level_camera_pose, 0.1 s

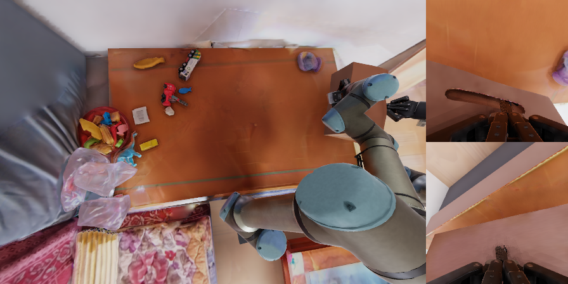R 853 691 271, -59 72 36, -52 0 -85, 0. L 644 674 310, 41 86 31, -25 -22 94, 0. Camera 849, 9 99 13, 100 -10 0
R713673318441572536448500415000 L661669327541586531475478594000

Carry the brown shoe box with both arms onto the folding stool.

R717672319440571536448500415000 L666668328542586530476478595000
